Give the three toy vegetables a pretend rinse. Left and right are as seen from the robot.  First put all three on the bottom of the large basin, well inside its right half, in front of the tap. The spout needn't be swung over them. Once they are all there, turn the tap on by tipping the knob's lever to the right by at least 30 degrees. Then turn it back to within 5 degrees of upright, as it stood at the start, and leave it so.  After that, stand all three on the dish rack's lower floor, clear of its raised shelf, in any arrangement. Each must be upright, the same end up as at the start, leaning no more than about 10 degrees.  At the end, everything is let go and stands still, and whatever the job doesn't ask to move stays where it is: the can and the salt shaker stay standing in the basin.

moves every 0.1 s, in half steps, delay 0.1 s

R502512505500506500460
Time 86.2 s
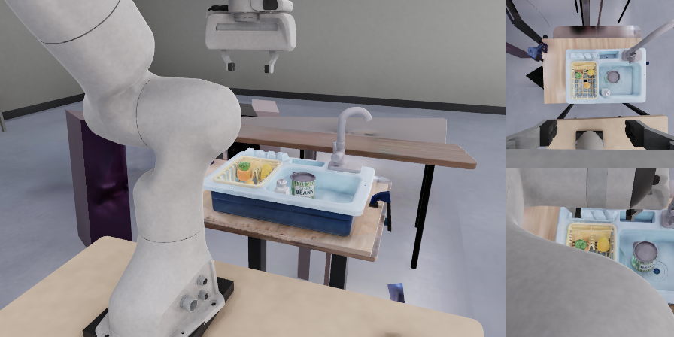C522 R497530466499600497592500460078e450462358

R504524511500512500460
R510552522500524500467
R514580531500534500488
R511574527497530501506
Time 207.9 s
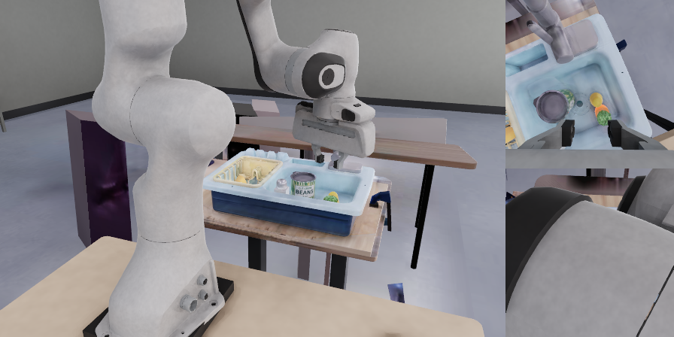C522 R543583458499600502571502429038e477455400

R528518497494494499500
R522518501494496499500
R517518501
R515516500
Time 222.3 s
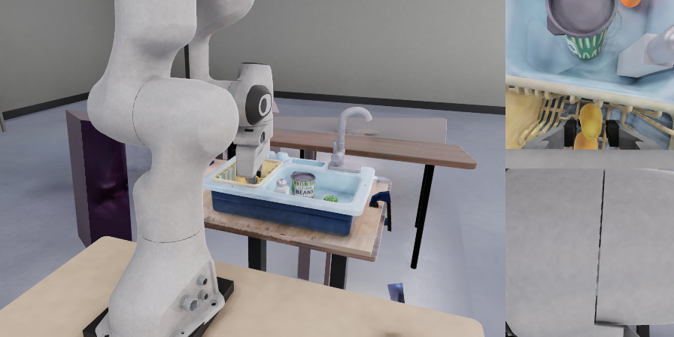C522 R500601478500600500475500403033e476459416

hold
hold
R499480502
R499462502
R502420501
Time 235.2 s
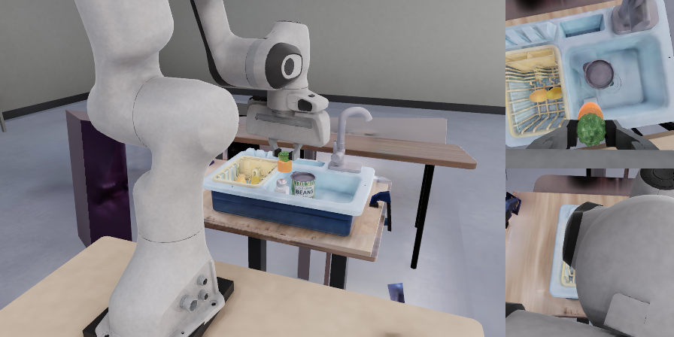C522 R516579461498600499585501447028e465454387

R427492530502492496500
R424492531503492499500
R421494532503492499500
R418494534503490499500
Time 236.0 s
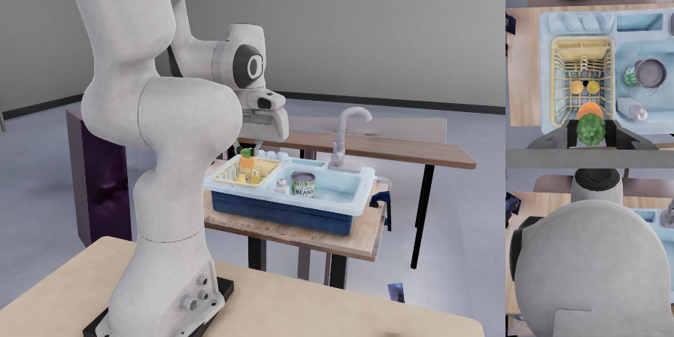C522 R494581469499600500591501459028e463454387

R490570513
R497564512
R497562512
R496554514
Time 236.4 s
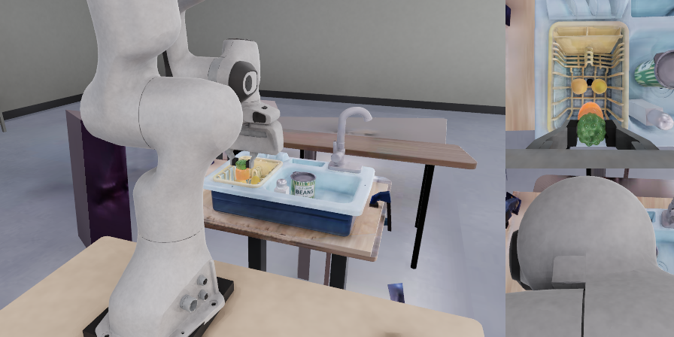C522 R492589469499600500592501460028e465454395

R496546514
R495540515
R497532516
R497528516
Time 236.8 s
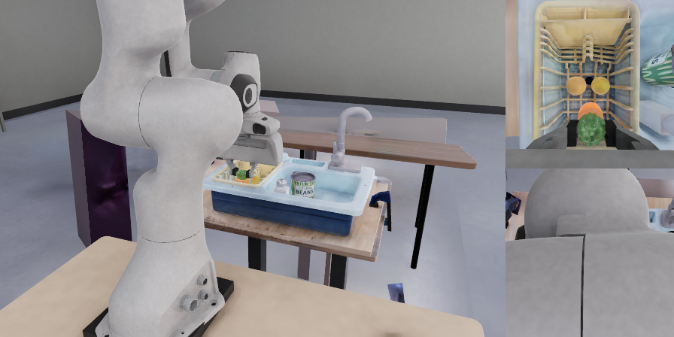C522 R492595469499600500591501459028e468455402

R496526518
R496528518
R496528518
R496522518
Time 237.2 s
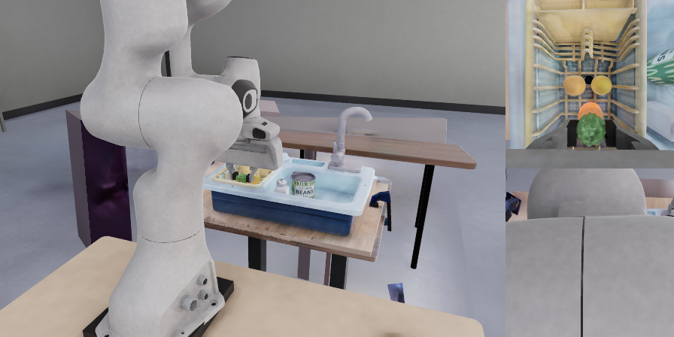C522 R492597469499600500591501459028e469455405

R498518519
R498512519
R497510521
R498508519
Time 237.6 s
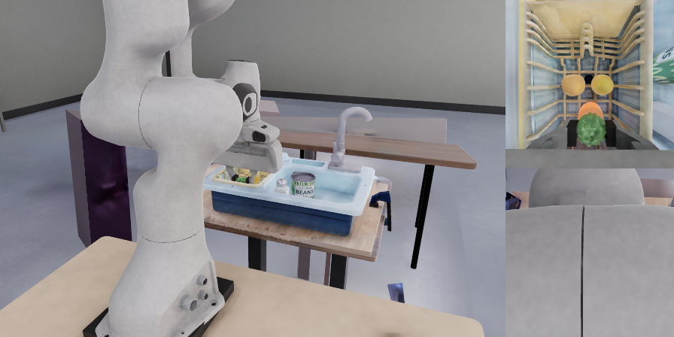C522 R492599469499600500591501459028e470456408

R498508519
R497508516
R499508513
R499506506
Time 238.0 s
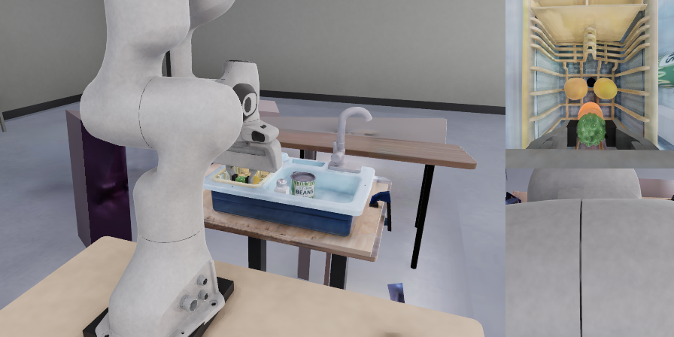C522 R491599471499600500591501459028e470456409

hold
hold
R504496497
R504496497
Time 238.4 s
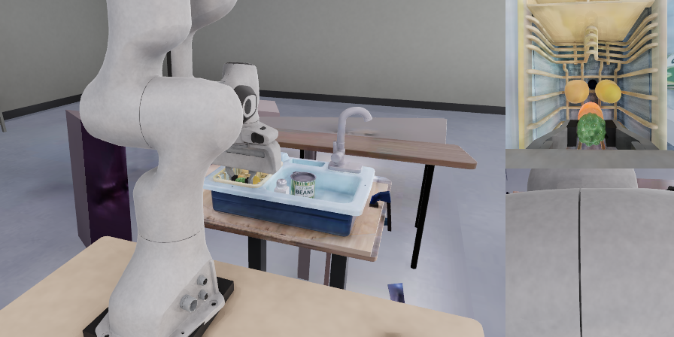C522 R491600471499600500591501458028e471456411

R501496498
R499496497
R499496497
R499496497
R499496497
R499496497
R499496497
R499496497
R499496497
R499496497
R499496497
R499498497
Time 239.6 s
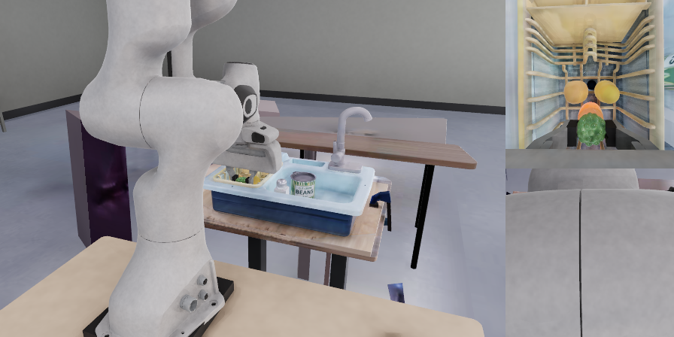C522 R491600471499600500591501458028e471456411

R500498496
R500500496
hold
hold
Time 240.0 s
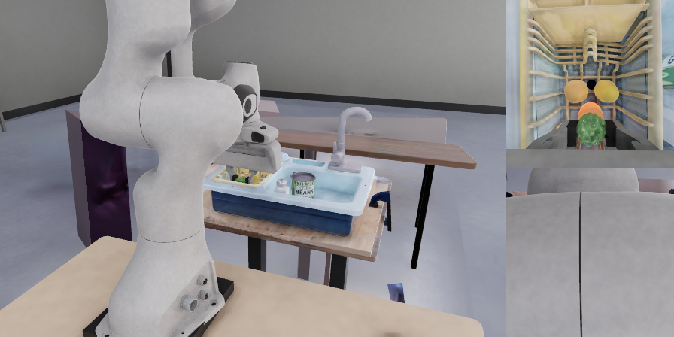C522 R491600471499600500591501458028e470456410

hold
hold
hold
R500500500498498499519
R500500500498498499519
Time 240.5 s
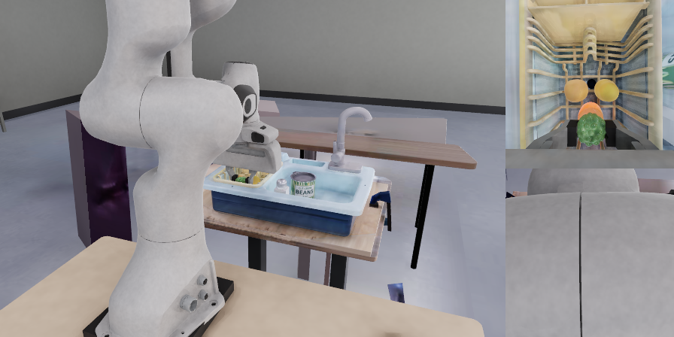C522 R491600471499600500591501458032e470456410

R500500500498498499511
hold
hold
hold
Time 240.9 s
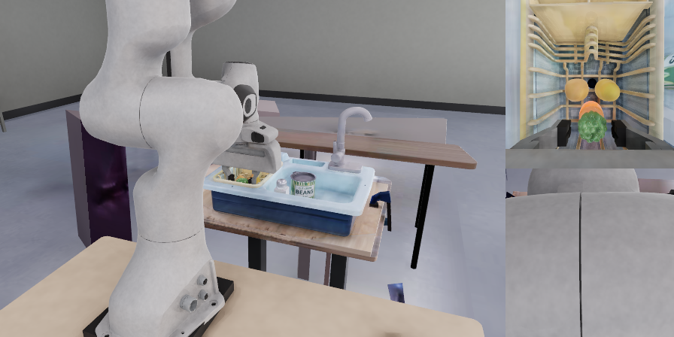C522 R491600471499600500591500459046e470456410

hold
hold
R501480503
R503462504
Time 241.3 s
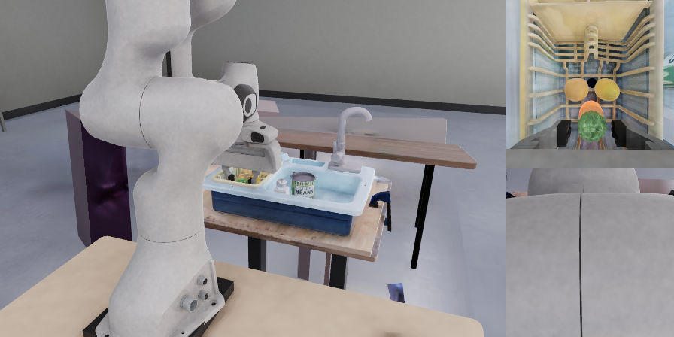C522 R491600471500600499591500459046e470456409

R503424504
R503390504
R504366502504500500532
R502354501505500498532
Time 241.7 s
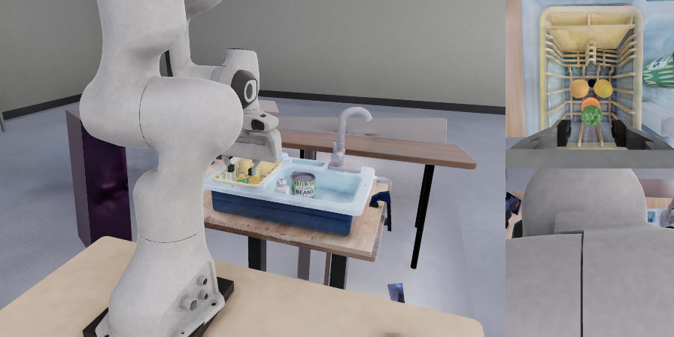C522 R491591471499600497591500459053e467455399

R502374496505500498518
R500400496
R500444496
R500478500
